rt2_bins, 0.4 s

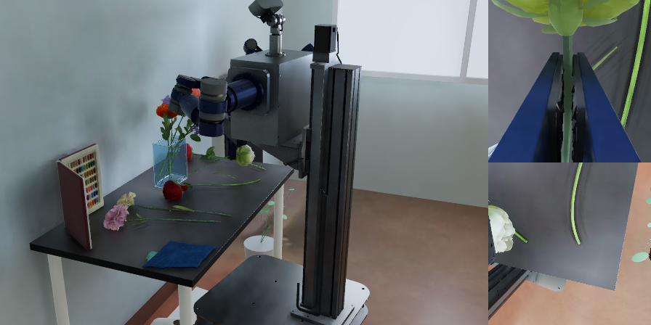R 402 -378 232, -10 31 -94, 17 -93 -33, 85. L 329 -152 113, 13 -16 -98, -87 45 -19, 3. Base. Camera -802 1590 844, 49 -80 -34, -85 -52 0

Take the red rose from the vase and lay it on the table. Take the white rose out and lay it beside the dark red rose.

0 128 128 128 128 128 128 0 128 125 111 134 125 126 252 128 128 128
